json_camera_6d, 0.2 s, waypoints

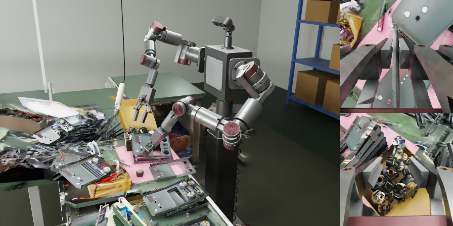R -181 42 1982, -28 95 -12, -83 -18 53, 46. L -120 204 1745, -46 64 62, 58 -30 75, 10. Camera 880, 0 -94 -34
{"right": {"position": [-0.181, 0.042, 1.982], "rotation": [-0.482, -0.251, -0.839, -0.829, -0.181, 0.530], "gripper": 0.046}, "left": {"position": [-0.120, 0.204, 1.745], "rotation": [-0.668, -0.708, 0.231, 0.583, -0.304, 0.753], "gripper": 0.010}}

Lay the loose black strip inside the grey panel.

{"right": {"position": [-0.190, 0.052, 1.979], "rotation": [-0.469, -0.250, -0.847, -0.838, -0.178, 0.516], "gripper": 0.045}, "left": {"position": [-0.106, 0.209, 1.744], "rotation": [-0.669, -0.707, 0.228, 0.583, -0.310, 0.751], "gripper": 0.000}}
